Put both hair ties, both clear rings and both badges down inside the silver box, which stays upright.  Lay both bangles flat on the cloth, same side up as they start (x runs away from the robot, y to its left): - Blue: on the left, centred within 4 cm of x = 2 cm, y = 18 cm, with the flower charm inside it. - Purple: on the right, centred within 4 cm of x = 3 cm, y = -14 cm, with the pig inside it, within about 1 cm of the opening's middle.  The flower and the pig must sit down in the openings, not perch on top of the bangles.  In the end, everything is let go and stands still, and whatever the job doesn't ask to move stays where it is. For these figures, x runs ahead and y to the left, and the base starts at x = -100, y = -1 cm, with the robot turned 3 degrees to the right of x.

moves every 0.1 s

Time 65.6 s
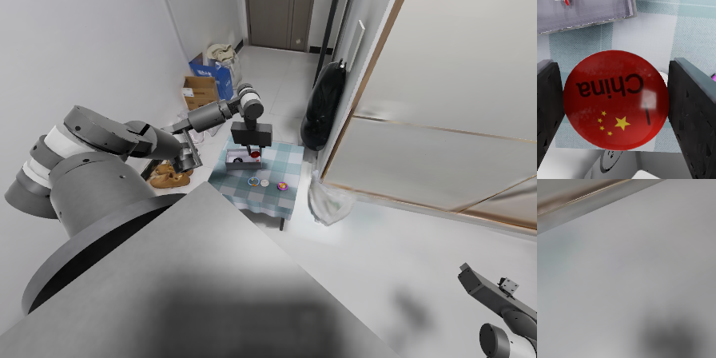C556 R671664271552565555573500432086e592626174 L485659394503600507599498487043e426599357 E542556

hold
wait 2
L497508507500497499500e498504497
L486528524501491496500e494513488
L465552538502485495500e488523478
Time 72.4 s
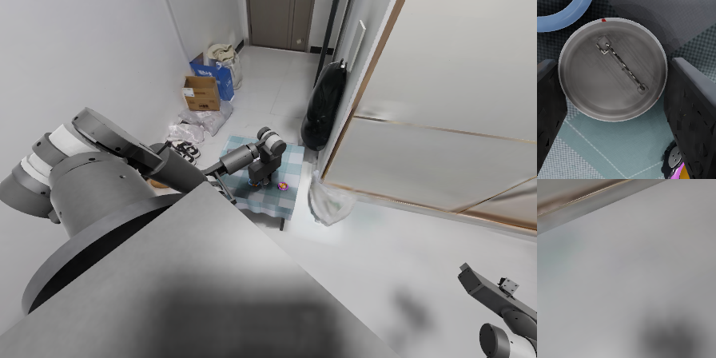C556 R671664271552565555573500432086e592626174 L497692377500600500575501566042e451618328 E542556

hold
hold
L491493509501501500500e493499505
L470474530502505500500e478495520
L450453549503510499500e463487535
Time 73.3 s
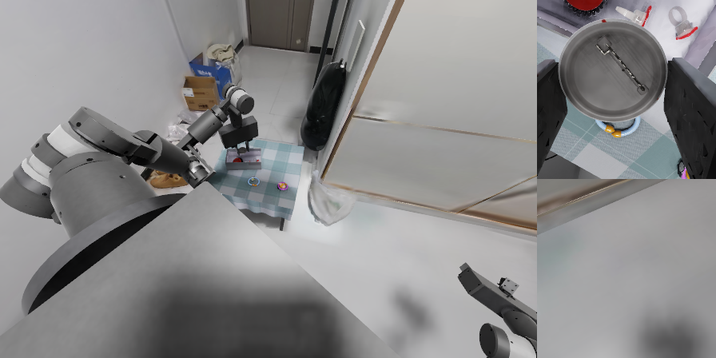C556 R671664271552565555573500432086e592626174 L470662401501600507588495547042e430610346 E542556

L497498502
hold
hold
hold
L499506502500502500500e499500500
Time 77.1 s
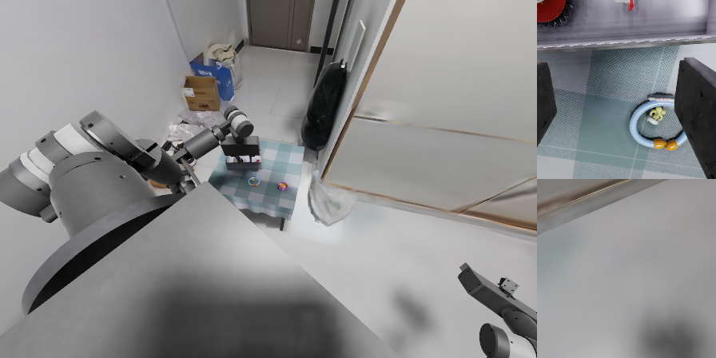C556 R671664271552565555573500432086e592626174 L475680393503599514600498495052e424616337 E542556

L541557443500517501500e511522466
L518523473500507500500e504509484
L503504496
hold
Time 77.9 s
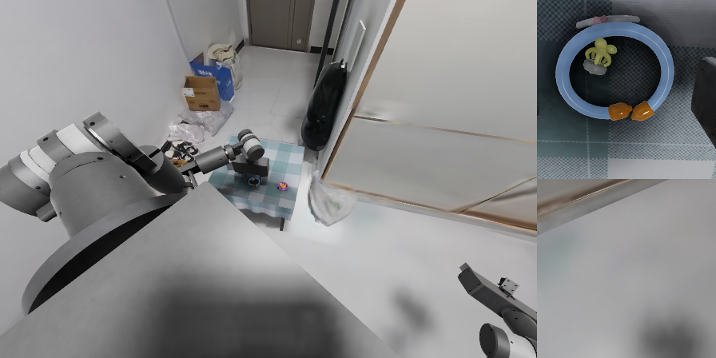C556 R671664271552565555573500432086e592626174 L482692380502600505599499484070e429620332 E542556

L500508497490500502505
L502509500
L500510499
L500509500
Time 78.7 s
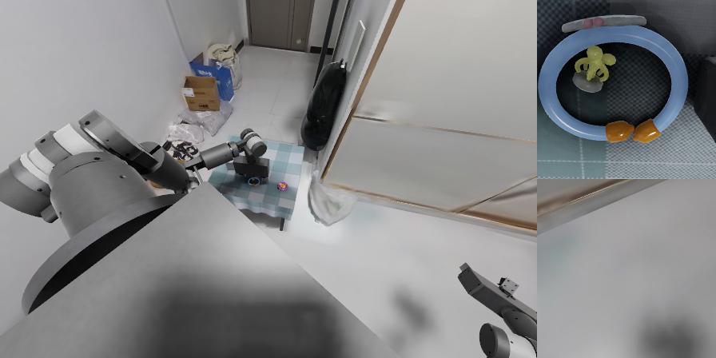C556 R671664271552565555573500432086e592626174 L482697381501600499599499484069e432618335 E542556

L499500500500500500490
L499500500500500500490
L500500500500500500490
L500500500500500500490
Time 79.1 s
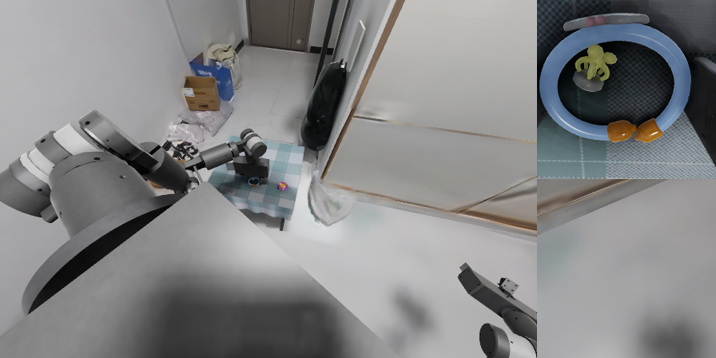C556 R671664271552565555573500432086e592626174 L482697380501600499599499484060e432618335 E542556

L500500500500500500490
L500500500500500500495
L500500500500500500495
L500494500500500500495
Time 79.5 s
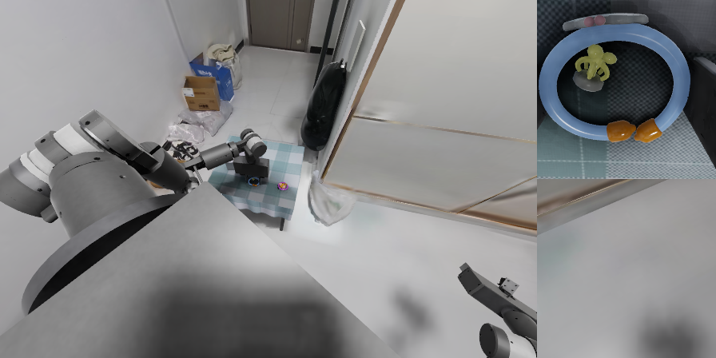C556 R671664271552565555573500432086e592626174 L482697380501600499599499484060e432618335 E542556

L500488500500500500505
L500487500
L500487500
L500488500
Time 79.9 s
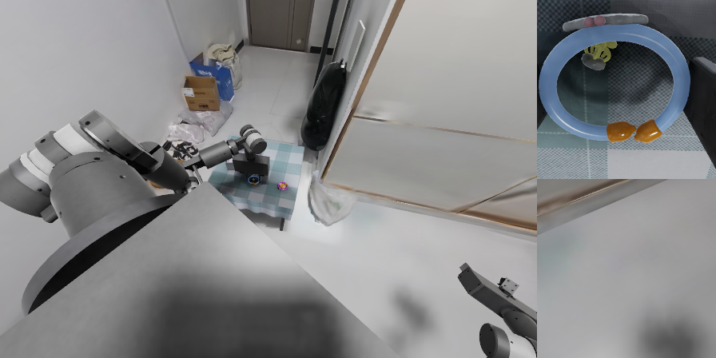C556 R671664271552565555573500432086e592626174 L482692380500600499599499483060e432618335 E542556

L500494500
hold
hold
hold
L496501501e499500500
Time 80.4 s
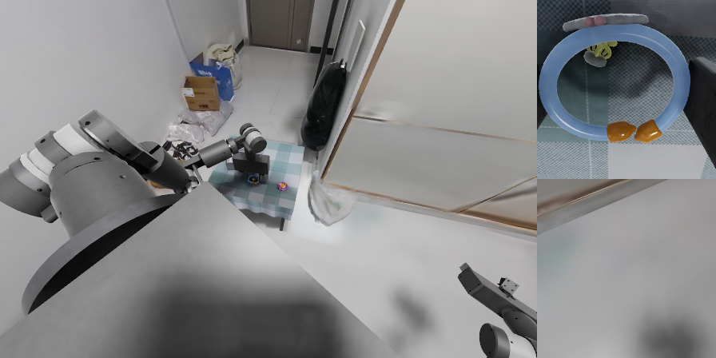C556 R671664271552565555573500432086e592626174 L482691380501600499599499484060e431618335 E542556

L484503504499502500500e492501497
L470506507499505500500e485502494
L458508509499506500500e479503491
L449507509499507500500e476503489
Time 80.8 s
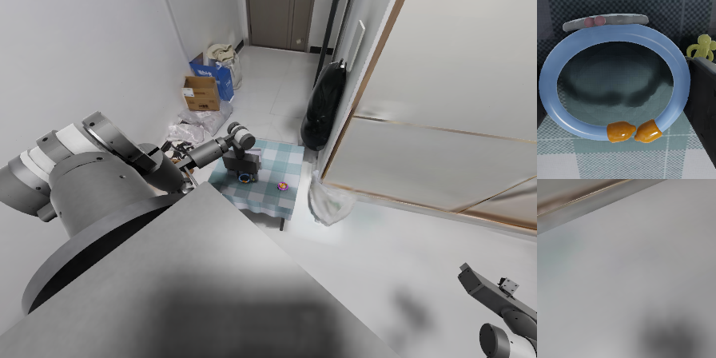C556 R671664271552565555573500432086e592626174 L467693383501600498597499475060e424619333 E542556

L445505510500507500500e474502488
L445504510501507500500e475501488
L450501508501506500500e478500489
L461499506501505501500e483499492
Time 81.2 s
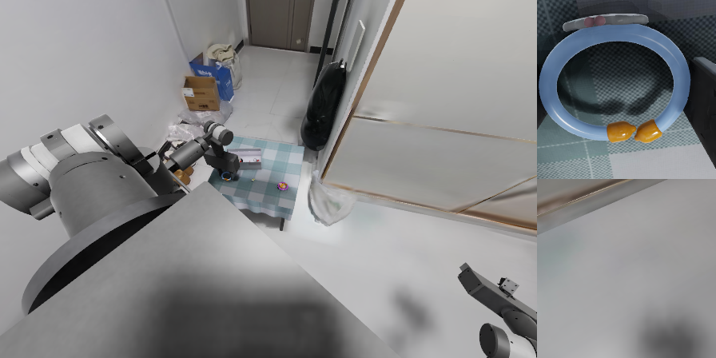C556 R671664271552565555573500432086e592626174 L445694387501600499594499465060e415619328 E542556

L476499504501503501500e490499495
L491500501e496500498
hold
hold
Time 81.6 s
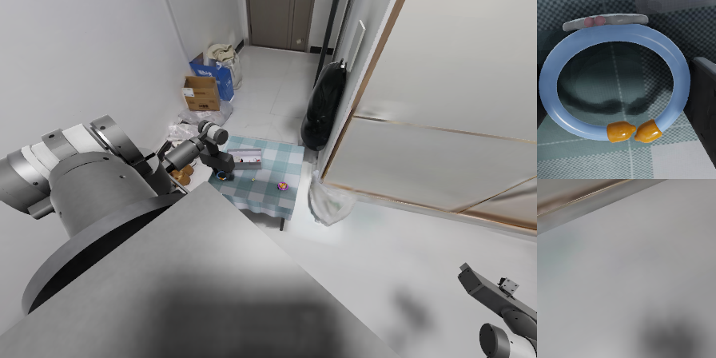C556 R671664271552565555573500432086e592626174 L441694388500600500593500464060e412619327 E542556

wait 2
L500504499500500500490
L500507499
L499507498500500499504
L500505499
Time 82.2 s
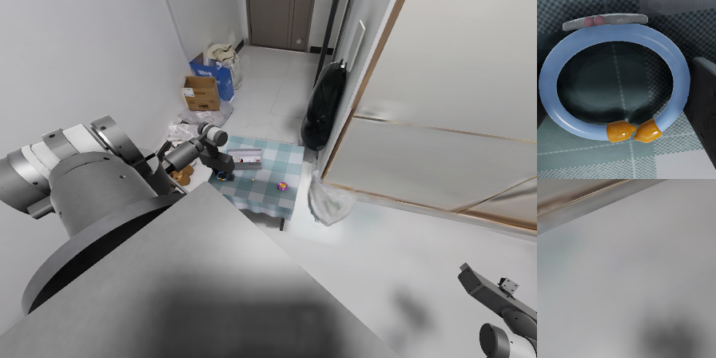C556 R671664271552565555573500432086e592626174 L440696388501600500593500464059e412619326 E542556

L500503500500500500490
L500503500
L500502500500500500514
L500500500500500500514
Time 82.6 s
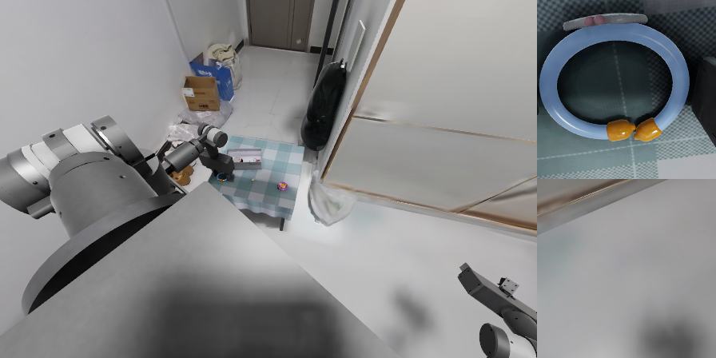C556 R671664271552565555573500432086e592626174 L440697388501600500593499464070e412619326 E542556

L500493500
L500488500
L500487500
L500492500
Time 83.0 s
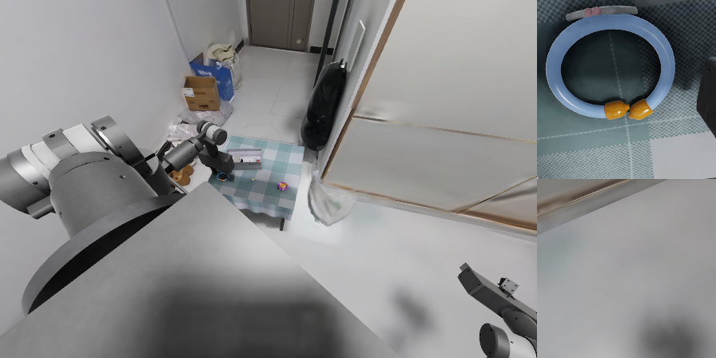C556 R671664271552565555573500432086e592626174 L440693387501600500593499463072e412619326 E542556

L500495500500500500460
L500494500500500500460
L500497500500500500479
L500500500500500500491
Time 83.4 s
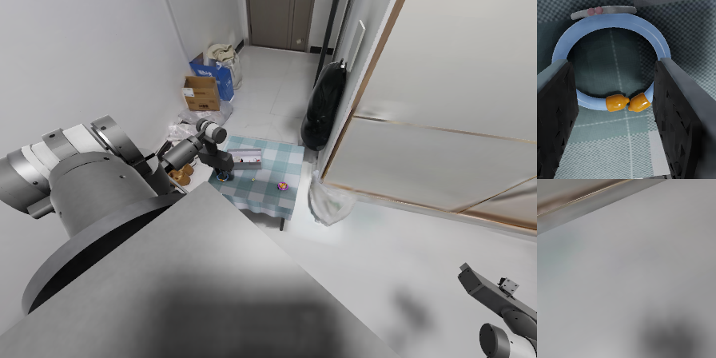C556 R671664271552565555573500432086e592626174 L440691387501600500593499463031e412619326 E542556

hold
hold
hold
L510502499500502500500e506501501
L537505496502508501500e518505501
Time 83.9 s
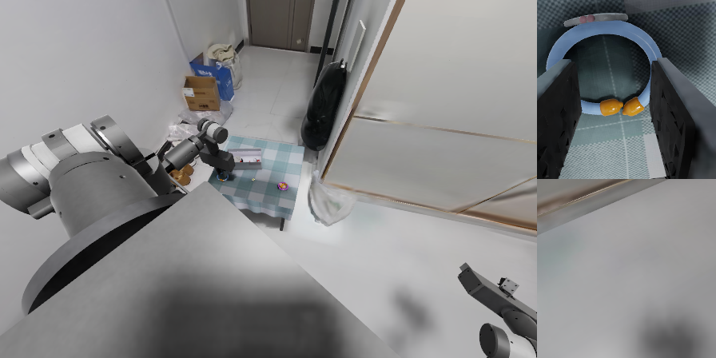C556 R671664271552565555573500432086e592626174 L444692387500600501592500461029e414620327 E542556

L568506494506514501500e532508500
L586501493509517499500e539508499
L582493494509516497500e537505499
L557492495506511497500e525502500
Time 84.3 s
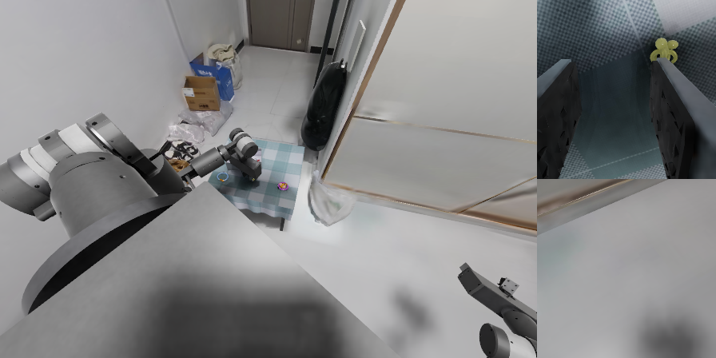C556 R671664271552565555573500432086e592626174 L477691384504599511581504441029e428622327 E542556

L522496498503504499500e510501500
L504499500
hold
hold
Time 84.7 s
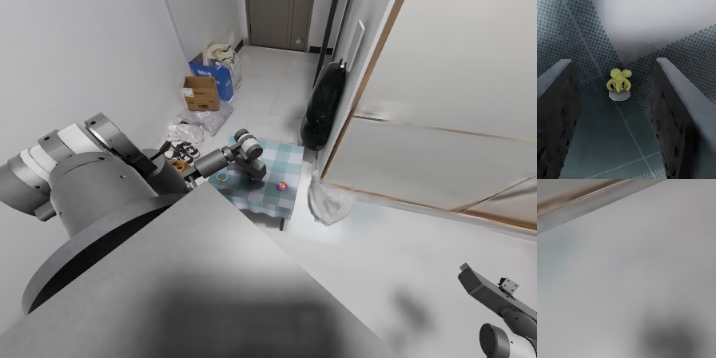C556 R671664271552565555573500432086e592626174 L481691384504599513579505440029e431622327 E542556

hold
L498504496492500502500
L497507492484500505500
L500506497490500503500
L501506501
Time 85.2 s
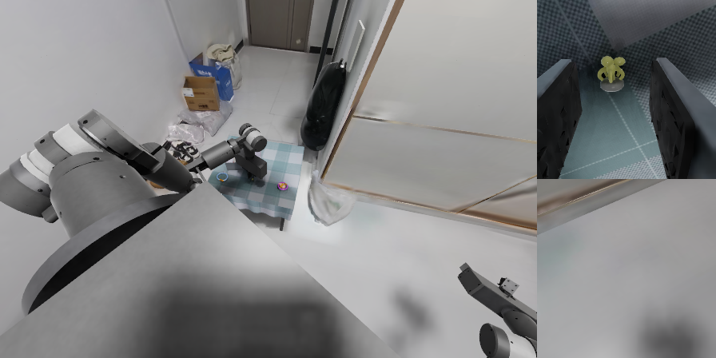C556 R671664271552565555573500432086e592626174 L480693382500600500579500439029e435619333 E542556

L500508500
L500508500
L500506500
L500505500
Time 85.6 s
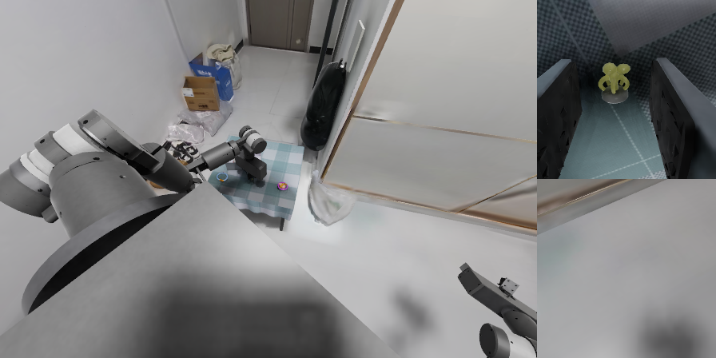C556 R671664271552565555573500432086e592626174 L480696383500600499580500439029e435619333 E542556

L501505500
L500503500500500500495
L500500500500500499495
L500500500500500500490
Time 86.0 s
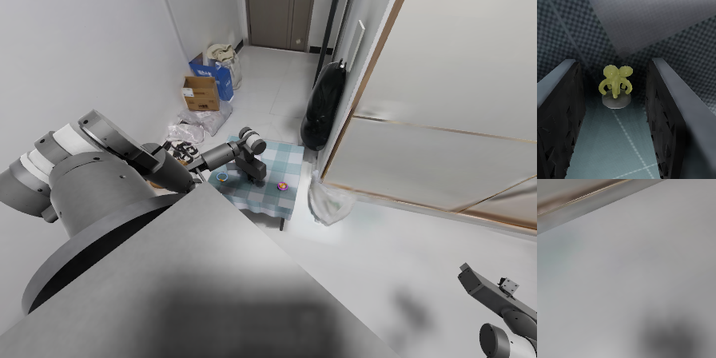C556 R671664271552565555573500432086e592626174 L479697383500600499579499439023e435619333 E542556

L500500499500500500490
L501500500500500500490
L500500500500500500491
L500500500500500500494
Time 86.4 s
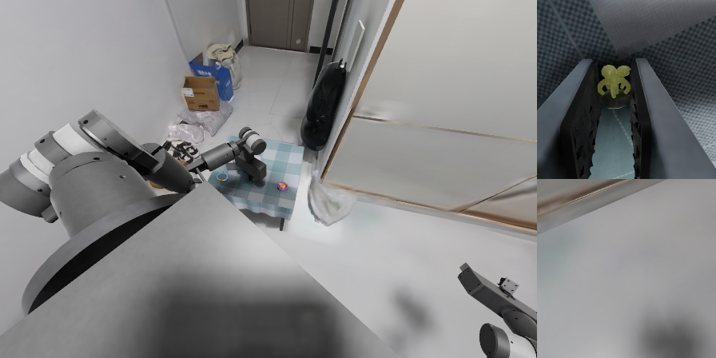C556 R671664271552565555573500432086e592626174 L480697383500600499579499439012e435619333 E542556

L500500500500500500494
L500500500500500500495
L500501500500500500495
L500494500500500500505
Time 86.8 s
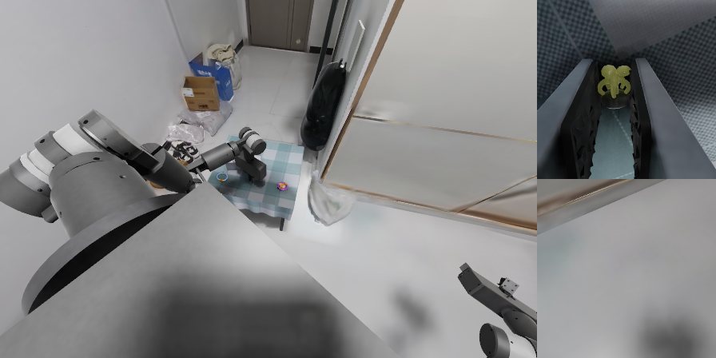C556 R671664271552565555573500432086e592626174 L479697382500600499579499439012e435619333 E542556

L500488500
L500486500
L500489500
L500495500
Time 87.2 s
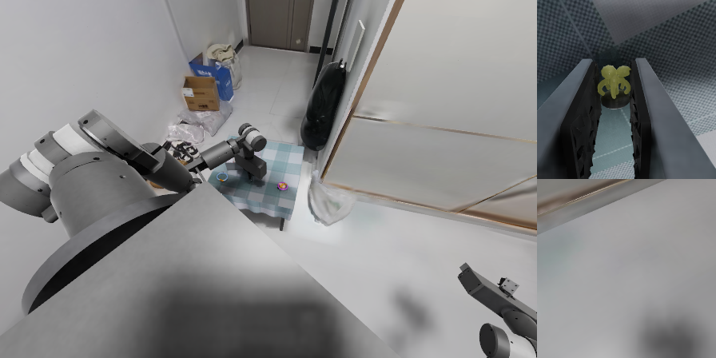C556 R671664271552565555573500432086e592626174 L480692382500600499579499439012e435619333 E542556

hold
hold
hold
L494501501500500499500e495502496
L476502504501500497500e483507487
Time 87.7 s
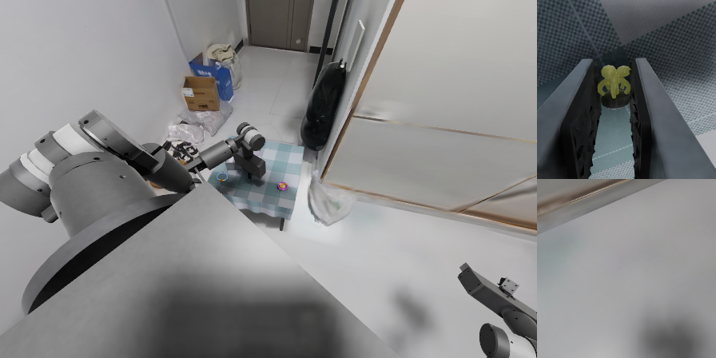C556 R671664271552565555573500432086e592626174 L477692383502600500579498439012e432620331 E542556

L452501507503499496500e470510476
L433497510506499496500e462510469
L424493511508499499500e462507467
L429489509508499502500e468504472
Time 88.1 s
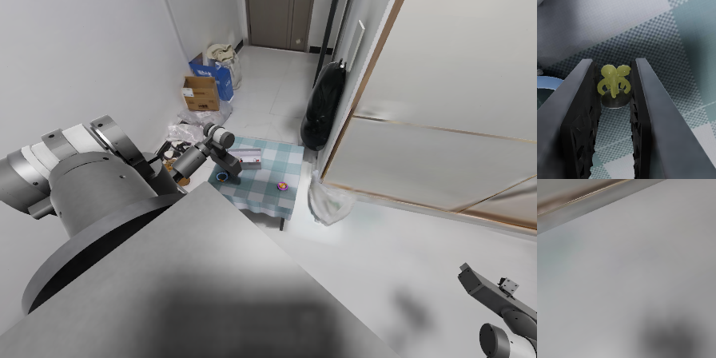C556 R671664271552565555573500432086e592626174 L449690387505599509580501440012e419623320 E542556

L452491505506500502500e479501482
L482497501e492500492
L497499500
hold
